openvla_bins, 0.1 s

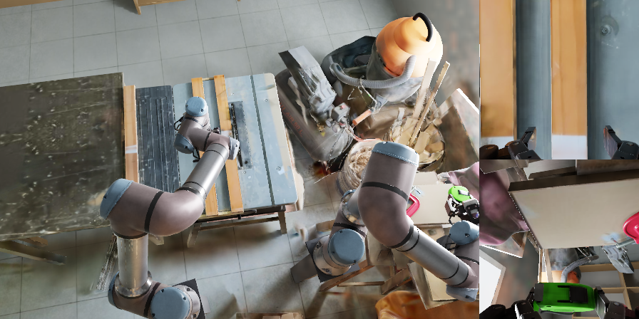R 795 137 1355, 9 -54 84, -100 -7 6, 64. L -152 -73 1596, 0 36 93, -99 12 -5, 78. Camera 1512, 0 -37 -93

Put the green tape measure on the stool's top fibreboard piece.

128 133 141 128 128 128 70 128 130 133 128 128 128 226
